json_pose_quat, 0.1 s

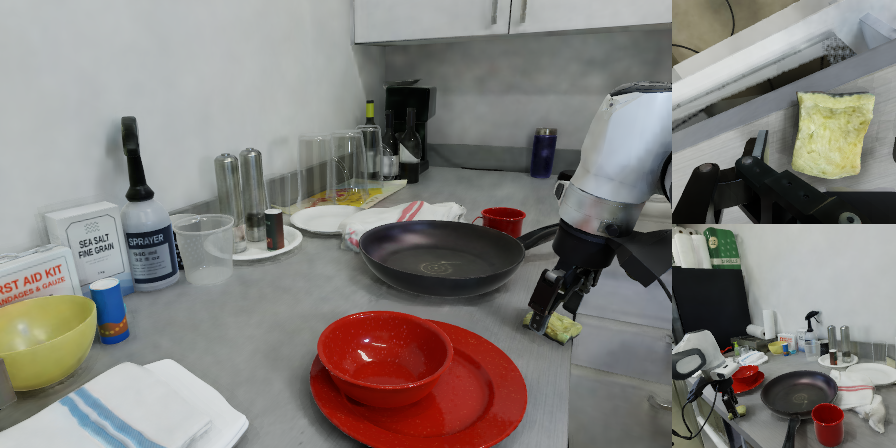R 427 -63 19, 18 -8 -98, 42 91 0, 85. Camera 425 593 367, 46 -83 -31, -88 -48 -2
{"arm": {"position": [0.427, -0.063, 0.019], "rotation": [0.097, 0.216, 0.971, -0.021], "gripper": 0.085}}

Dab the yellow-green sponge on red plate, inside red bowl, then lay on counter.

{"arm": {"gripper": 0.081}}
